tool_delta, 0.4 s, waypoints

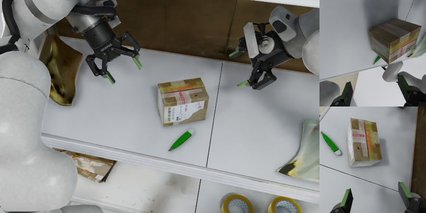R 215 542 630, -59 77 25, -18 -43 89, 88. L -92 551 624, 52 81 -28, 86 -48 17, 88. Camera 1143, 0 74 67, 100 0 0

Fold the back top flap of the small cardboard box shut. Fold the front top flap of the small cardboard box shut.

done
